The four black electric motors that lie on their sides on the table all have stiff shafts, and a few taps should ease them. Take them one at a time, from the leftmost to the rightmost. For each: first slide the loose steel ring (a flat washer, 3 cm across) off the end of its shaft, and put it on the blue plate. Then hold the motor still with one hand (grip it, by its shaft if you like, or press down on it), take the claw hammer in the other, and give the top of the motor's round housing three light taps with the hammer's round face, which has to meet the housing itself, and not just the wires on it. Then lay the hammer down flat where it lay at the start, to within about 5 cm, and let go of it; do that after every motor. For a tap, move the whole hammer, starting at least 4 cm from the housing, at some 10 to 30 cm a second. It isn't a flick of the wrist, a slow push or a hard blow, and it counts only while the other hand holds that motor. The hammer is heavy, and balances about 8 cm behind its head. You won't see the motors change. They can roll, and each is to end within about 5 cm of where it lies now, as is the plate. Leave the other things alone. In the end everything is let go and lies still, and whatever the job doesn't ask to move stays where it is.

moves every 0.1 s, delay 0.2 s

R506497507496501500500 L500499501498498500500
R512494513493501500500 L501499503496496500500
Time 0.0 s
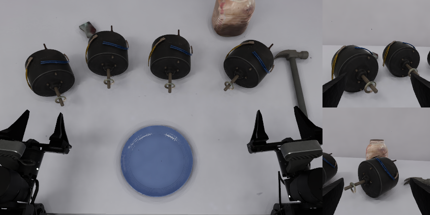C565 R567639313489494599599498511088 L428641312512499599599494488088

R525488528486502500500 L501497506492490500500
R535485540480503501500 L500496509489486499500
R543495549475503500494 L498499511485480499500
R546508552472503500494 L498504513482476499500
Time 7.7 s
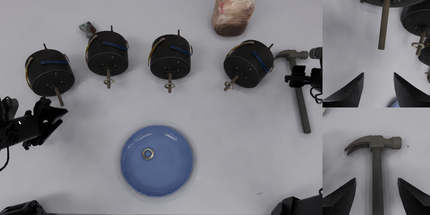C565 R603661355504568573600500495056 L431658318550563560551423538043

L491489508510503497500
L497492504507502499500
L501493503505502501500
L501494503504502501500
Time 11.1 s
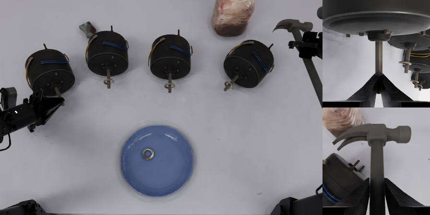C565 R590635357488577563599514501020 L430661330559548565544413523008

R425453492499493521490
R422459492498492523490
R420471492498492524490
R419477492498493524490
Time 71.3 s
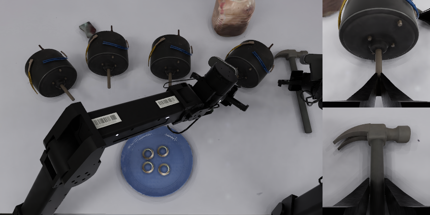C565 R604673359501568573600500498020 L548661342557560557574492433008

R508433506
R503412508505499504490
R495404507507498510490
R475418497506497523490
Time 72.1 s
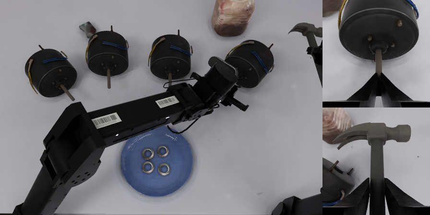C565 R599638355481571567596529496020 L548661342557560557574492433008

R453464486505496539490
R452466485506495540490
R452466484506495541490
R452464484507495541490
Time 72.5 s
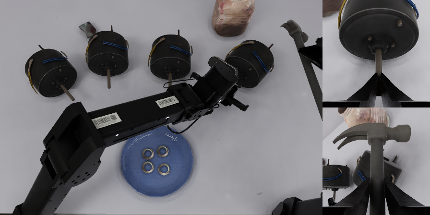C565 R585630348452559565573568492020 L548661342557560557574492433008

R452462484508494541490
R455461484508493539490
R459461483508492536490
R470465486508493525490
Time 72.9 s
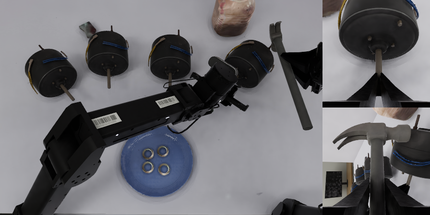C565 R570626342432532566533594488020 L548661342557560557574492433008

R478469488508493516490
R489476493507495507490
R494482496506497502490
R497485497506498499490
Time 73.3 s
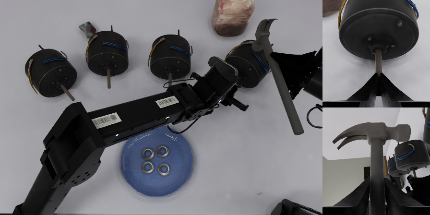C565 R561620338424508564502599490020 L548661342557560557574492433008

R497488497506498498490
R497488498506498498490
R498487498506498498490
R498489498505498498490
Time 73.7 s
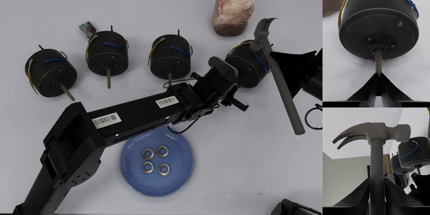C565 R561619338423506564500600490020 L548661342557560557574492433008

R499492498504499498490
R500496500
hold
hold
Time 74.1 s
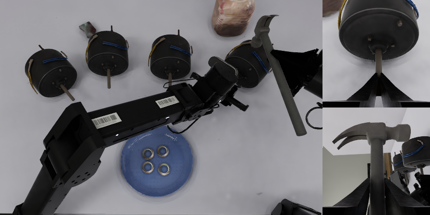C565 R560617337422505562501600494020 L548661342557560557574492433008

hold
hold
hold
R499507501
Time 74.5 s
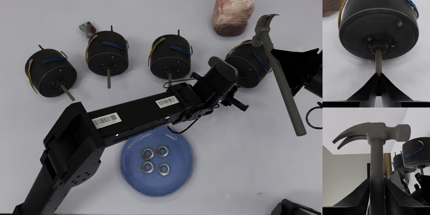C565 R560616337422504562502600496020 L548661342557560557574492433008

R498514502
R498529502
R500540501
R501544500
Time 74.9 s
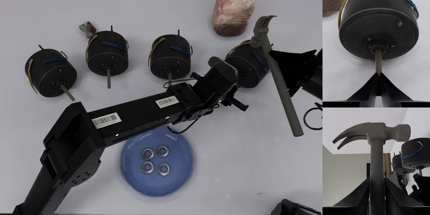C565 R560619337422504562503600497020 L548661342557560557574492433008

R501542499
R500509499
R500482500498501501490
R501467501495502503490
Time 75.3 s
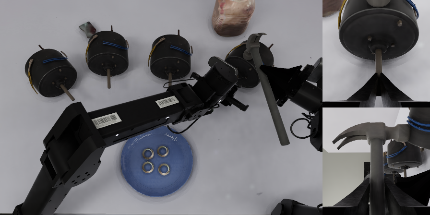C565 R559632337421504562504600499020 L548661342557560557574492433008

R500459500497501502490
R499470500497500502490
R499482500496500502490
R500501500496500502490
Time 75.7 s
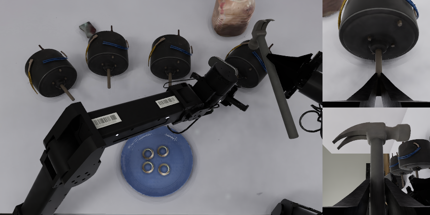C565 R560619337422503563503600499020 L548661342557560557574492433008

R500512499497501501490
R500528499
R501541500
R501545500
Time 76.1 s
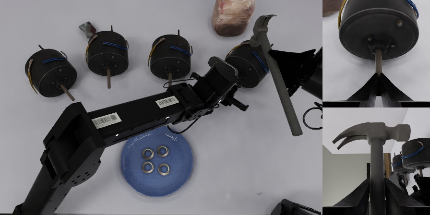C565 R559619337422504562503600497020 L548661342557560557574492433008

R502543499
R501508499
R501482500
R501467501495502503490
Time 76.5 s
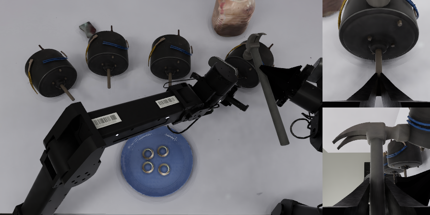C565 R559632337421504562504600499020 L548661342557560557574493433008

R500460501
R499470500497500502490
R499481500496500502490
R500501500496500501490
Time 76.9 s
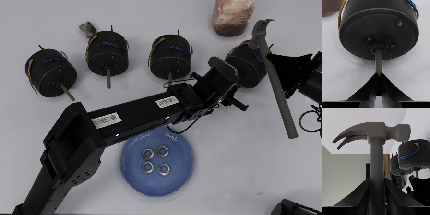C565 R560620338422503563503600499020 L548661342557560557574493433008

R500513499497500501490
R500529499
R501540499
R501544499
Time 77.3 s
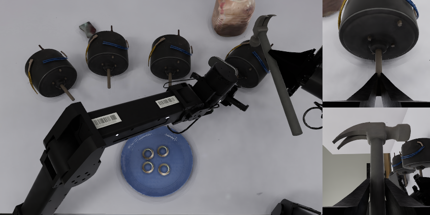C565 R559619338422504562503600496020 L548661342557560557574493433008

R501542498
R500509498
R500482499
R500467500495502502490
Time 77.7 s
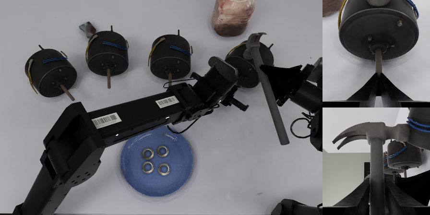C565 R559632337421504562504600499020 L548661342557560557574493433008

R500459501
R500471500497500502490
R500482500497500502490
R499494500496500502490
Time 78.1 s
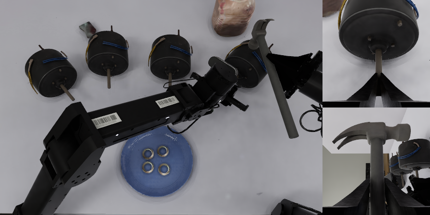C565 R560619337422504562504600498020 L548661342557560557574493433008

R499498499
hold
hold
hold
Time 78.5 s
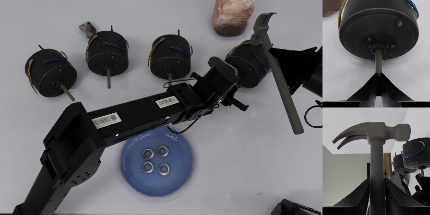C565 R559616338422504562502600496020 L548661342557560557574493433008

hold
hold
hold
hold
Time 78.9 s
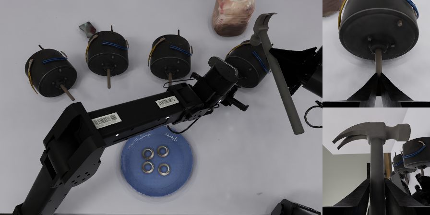C565 R559616338422505562502600496020 L548661342557560557574493433008

R504501502500501497490 L500500500500500500529
R508502504500501493490 L500500500500500500529
R519504509501502482490 L494495495500500500522
R527508512502502474490 L489489490
R535514514501502467490 L484474483
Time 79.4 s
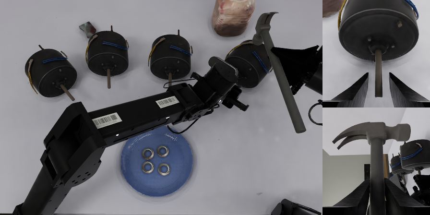C565 R561616339423509563508600495020 L548661342557560557574493433033

R536517513500500465490 L482461479
R535519511501499464490 L483451475500500500507
R533518511502498464490 L485447473499500501507
R533521513502497465490 L487460476499500501521
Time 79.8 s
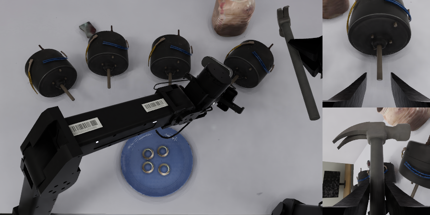C565 R576620346438539568548587495020 L543652336557559557574493433036

R535523515502498465490 L488475479499500501518
R536529516503498465490 L492491488499499501511
R537533518503499464490 L495498494
R537535520504499464490 L497498498
